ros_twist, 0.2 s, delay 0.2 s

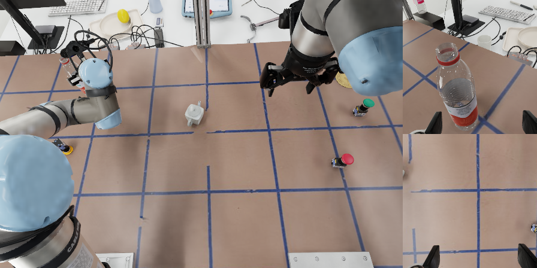R 489 -208 356, 7 -5 -100, -1 -100 5, 88. L 738 441 183, 58 55 -61, 63 -77 -9, 88. Camera 179 -16 810, 41 4 -91, -1 -100 -5

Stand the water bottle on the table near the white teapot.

right_twist: {linear: {x: 0.000, y: 0.000, z: 0.000}, angular: {x: 0.00, y: 0.00, z: 0.00}}
right_gripper: {position: 0.088}
left_twist: {linear: {x: -0.015, y: 0.026, z: -0.012}, angular: {x: 0.01, y: -0.12, z: 0.10}}
left_gripper: {position: 0.088}
